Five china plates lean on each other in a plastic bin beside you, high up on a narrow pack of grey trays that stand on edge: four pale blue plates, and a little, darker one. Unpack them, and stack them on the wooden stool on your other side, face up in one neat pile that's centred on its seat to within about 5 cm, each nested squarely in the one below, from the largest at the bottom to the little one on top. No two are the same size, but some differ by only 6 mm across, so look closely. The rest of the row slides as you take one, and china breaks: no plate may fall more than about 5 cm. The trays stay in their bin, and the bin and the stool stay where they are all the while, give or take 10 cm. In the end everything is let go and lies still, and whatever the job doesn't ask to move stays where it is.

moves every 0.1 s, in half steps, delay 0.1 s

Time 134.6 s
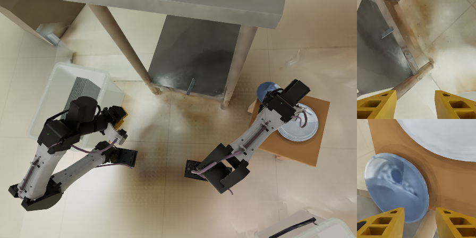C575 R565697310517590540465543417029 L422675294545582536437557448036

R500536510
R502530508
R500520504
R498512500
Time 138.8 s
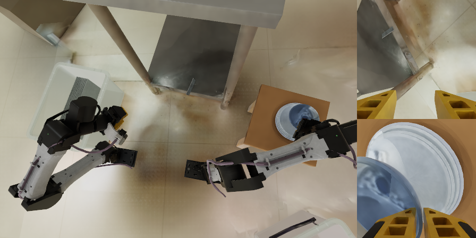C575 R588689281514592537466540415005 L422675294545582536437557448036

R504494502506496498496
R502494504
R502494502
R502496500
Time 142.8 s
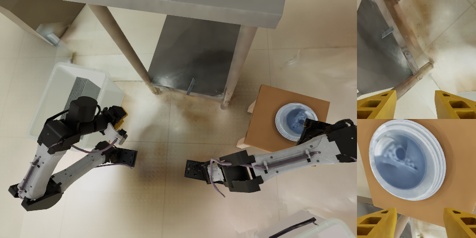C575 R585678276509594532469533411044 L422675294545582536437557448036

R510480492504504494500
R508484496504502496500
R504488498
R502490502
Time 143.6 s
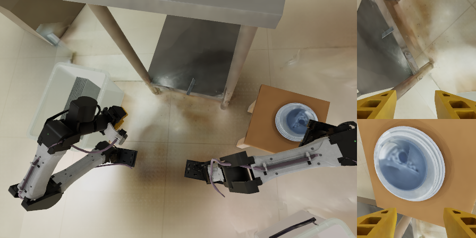C575 R586675275512593533469535412044 L422675294545582536437557448036

hold
hold
hold
hold
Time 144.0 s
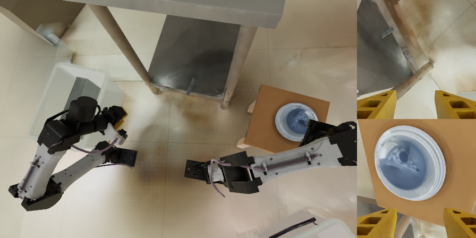C575 R586675275512593534469536412044 L422675294545582536437557448036

hold
hold
hold
hold
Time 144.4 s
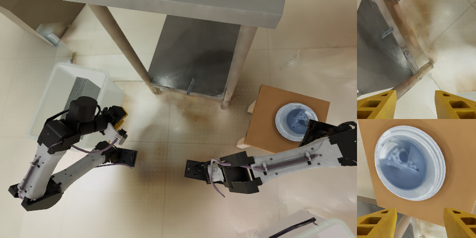C575 R586675275512593534469536412044 L422675294545582536437557448036

hold
hold
hold
hold
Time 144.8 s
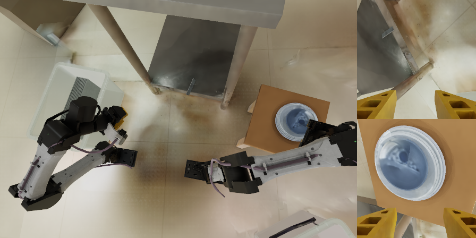C575 R586675275512593534469536412044 L422675294545582536437557448036

done
